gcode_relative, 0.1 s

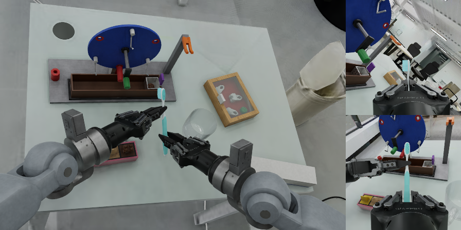R 463 -75 109, 69 42 -59, 38 -90 -20, 20. L 515 -64 153, 50 -86 -9, -58 -41 71, 4. Camera 161 195 880, 40 -33 -86, -13 -94 31

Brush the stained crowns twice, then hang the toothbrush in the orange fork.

T1 G91 G1 X0.7 Y0.5 Z0.2 A0.0 B0.0 C0.0 S0.0
T2 G91 G1 X0.0 Y0.0 Z0.0 A0.0 B0.0 C0.0 S0.0
